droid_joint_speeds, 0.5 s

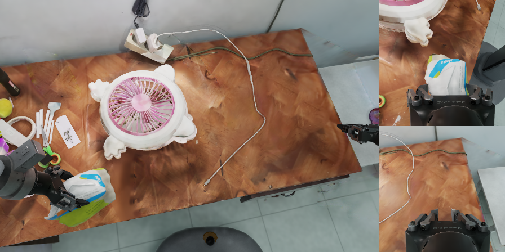R joints 12 1 -71 129 110 -27 36, 423 -305 181, 56 12 -82, 9 -99 -9, 27. L joints 147 -14 -86 -102 -28 28 66, 266 422 104, 1 -40 -92, -81 -54 23, 80. Camera 151 196 870, 36 -8 -93, -3 -100 8

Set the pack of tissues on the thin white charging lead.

[0.00, 0.00, 0.00, 0.00, 0.00, 0.00, 0.00, 0.73, -0.05, -0.07, 0.11, -0.21, -0.25, 0.03, -0.16, 0.61]
